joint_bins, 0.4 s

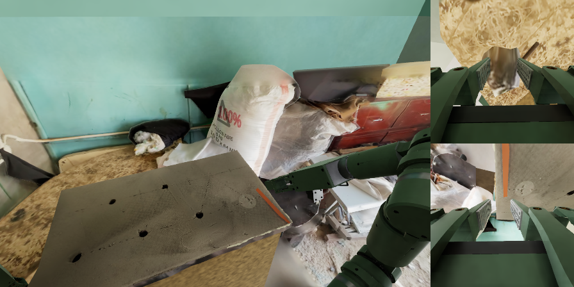R joints 154 -112 58 114 13 -135 29, 507 -167 554, 61 28 -74, -43 90 0, 38. L joints -79 -61 85 -117 -26 103 -66, 357 624 163, 4 7 -100, 84 -54 -1, 44. Torso joints 353. Base. Camera 106 -2 942, 83 0 -55, 0 -100 0

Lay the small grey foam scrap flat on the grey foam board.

128 128 128 128 128 128 128 111 78 150 128 128 83 167 160 76 128 128 128 128
